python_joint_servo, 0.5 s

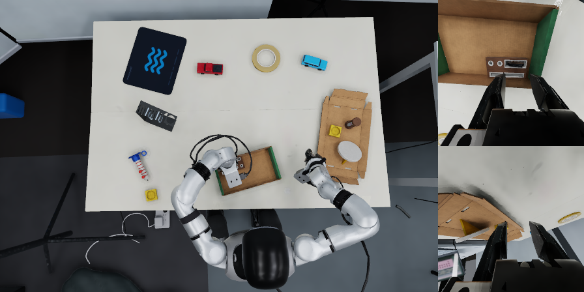R joints -97 -88 115 -25 -26 17 40, 304 -246 81, 51 -16 -84, 61 76 22, 36. L joints -103 47 -103 15 -12 -30 -68, 268 78 76, -17 -5 -98, -31 95 1, 40. Camera 224 109 1222, 11 0 -99, -4 -100 0
right.servo_j([-1.699, -1.531, 2.010, -0.441, -0.449, 0.304, 0.706])
right.gripper.move(0.036)
left.servo_j([-1.789, 0.822, -1.792, 0.265, -0.214, -0.519, -1.188])
left.gripper.move(0.040)

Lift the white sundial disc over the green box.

right.servo_j([-1.475, -1.506, 1.981, -0.603, -0.386, 0.955, 0.545])
